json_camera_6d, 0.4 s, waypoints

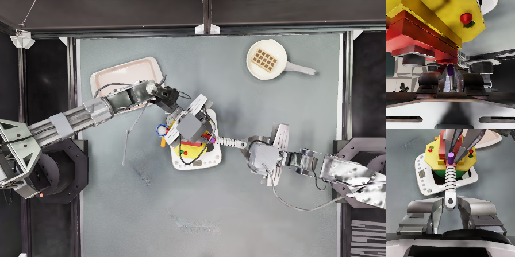R 135 45 648, -67 -16 73, 16 -98 -7, 19. L 47 27 642, 69 54 48, 64 -77 -6, 11. Camera 773, -6 3 -100
{"right": {"position": [0.135, 0.045, 0.648], "rotation": [-0.727, -0.069, -0.684, 0.161, -0.984, -0.072], "gripper": 0.019}, "left": {"position": [0.047, 0.027, 0.642], "rotation": [-0.335, -0.348, 0.876, 0.637, -0.768, -0.062], "gripper": 0.011}}

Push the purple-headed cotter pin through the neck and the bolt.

{"right": {"position": [0.136, 0.046, 0.649], "rotation": [-0.732, -0.075, -0.677, 0.164, -0.984, -0.068], "gripper": 0.034}, "left": {"position": [0.046, 0.027, 0.644], "rotation": [-0.339, -0.343, 0.876, 0.638, -0.768, -0.053], "gripper": 0.023}}
